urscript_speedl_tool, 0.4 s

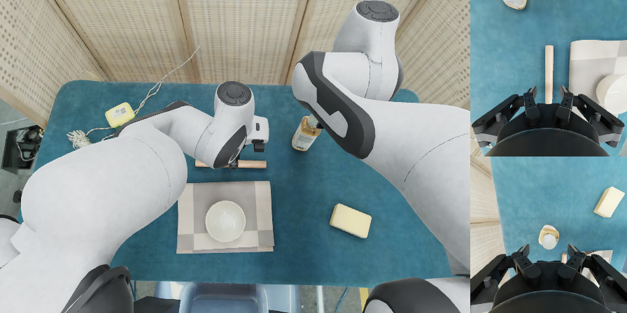R 239 647 383, 0 100 0, -2 0 -100, 85. L -2 766 299, -1 100 -1, -1 -1 -100, 55. Camera 862, 0 93 36, 100 0 0

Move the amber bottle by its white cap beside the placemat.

speedl(in_tool([0.000, 0.000, 0.001, 0.00, 0.00, 0.00]), a=5) # right
rq_move(0) # right
speedl(in_tool([0.000, 0.000, -0.001, 0.00, 0.00, 0.00]), a=5) # left
rq_move(89) # left
